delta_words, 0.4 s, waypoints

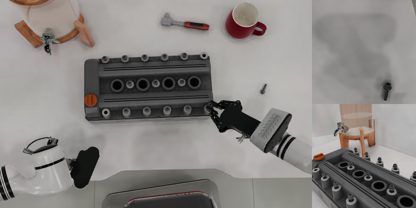R 148 849 163, -69 50 53, 63 4 78, 12. L -307 927 49, -35 93 13, -36 0 -93, 22. Camera 972, 0 98 20, 100 0 0

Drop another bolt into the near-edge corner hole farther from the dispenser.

R down 6 near 2 tipaway 3 ccw 1 close 12 L right 4 down 4 tipaway 1 cw 3 tipleft 3 open 1
